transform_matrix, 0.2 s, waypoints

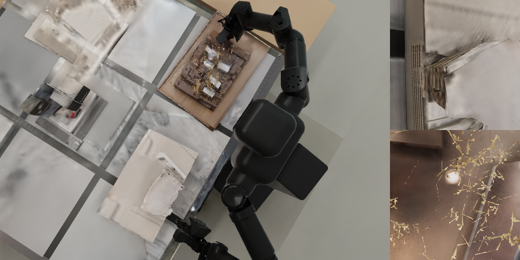R 413 -548 31, -1 -3 -100, 100 -7 -1, 0. L 73 525 121, 65 4 -76, 6 -100 0, 0. Camera 203 180 1386, 5 -9 -99, -84 -54 1
right matrix: 0.065 0.998 -0.009 0.413 0.998 -0.065 -0.027 -0.548 -0.027 -0.007 -1.000 0.031; gripper: 0.000
left matrix: 0.760 0.056 0.648 0.073 0.042 -0.998 0.038 0.525 0.649 -0.002 -0.761 0.121; gripper: 0.000

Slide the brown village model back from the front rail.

right matrix: 0.020 1.000 -0.005 0.422 1.000 -0.020 -0.001 -0.500 -0.002 -0.005 -1.000 0.032
left matrix: 0.759 0.057 0.649 0.073 0.042 -0.998 0.038 0.525 0.650 -0.002 -0.760 0.121
